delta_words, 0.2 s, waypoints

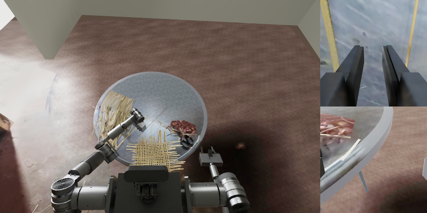R 378 1288 470, -1 40 92, 100 2 0, 80. L -171 1326 653, 3 100 3, 76 0 -65, 15. Camera 1353, 1 83 56, 100 -1 0

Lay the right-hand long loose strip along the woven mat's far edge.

R left 2 up 1 tipaway 0 L right 28 up 7 away 6 cw 1 tipleft 1 open 5
